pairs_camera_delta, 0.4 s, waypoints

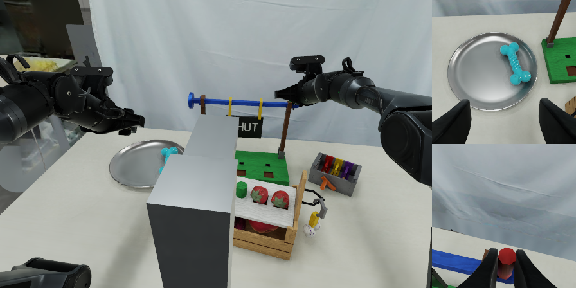R 234 -139 778, -6 -7 100, 100 -4 6, 13. L -215 -41 598, 11 15 98, 99 9 -13, 57. Camera 566, 0 -83 -56

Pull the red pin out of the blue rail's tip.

R: position x=+1 y=-14 z=-10 rotation rx=+0.0 ry=+0.1 rz=-0.1 grip=-13 | L: position x=+0 y=+0 z=+0 grip=+1
